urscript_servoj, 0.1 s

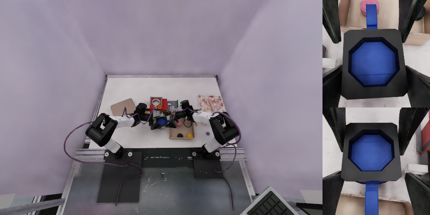R joints 28 92 40 7 -58 -40, 233 -34 83, -6 92 -38, 100 7 -1, 85. L joints -34 91 34 20 48 26, 225 15 76, 3 -92 -39, -100 -5 3, 86. Camera -164 14 945, 51 -1 -86, 0 -100 1
servoj([0.4883, 1.6111, 0.6918, 0.1155, -1.0171, -0.6996]) # right
rq_move(2) # right
servoj([-0.5959, 1.5805, 0.5952, 0.3545, 0.8409, 0.4603]) # left
rq_move(1) # left

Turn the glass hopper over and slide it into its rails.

servoj([0.4883, 1.6111, 0.6918, 0.1155, -1.0191, -0.6996]) # right
rq_move(0) # right
servoj([-0.5384, 1.4828, 0.5749, 0.2551, 0.8755, 0.5132]) # left
rq_move(0) # left
